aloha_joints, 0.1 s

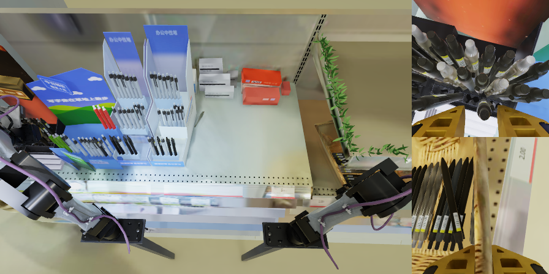R joints -60 104 19 38 1 23, 164 -590 74, 33 -58 -74, -94 -21 -26, 7. L joints 54 93 77 -44 22 33, 284 595 289, 57 15 -81, 26 -97 1, 23. Camera -121 -28 1033, 48 3 -88, 3 -100 -2
[0.939, 1.625, 1.341, -0.775, 0.382, 0.575, 0.24, -1.040, 1.821, 0.330, 0.655, 0.012, 0.407, 0.07]

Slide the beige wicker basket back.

[1.002, 1.550, 1.408, -0.955, 0.411, 0.628, 0.25, -1.027, 1.790, 0.301, 0.642, 0.017, 0.435, 0.00]
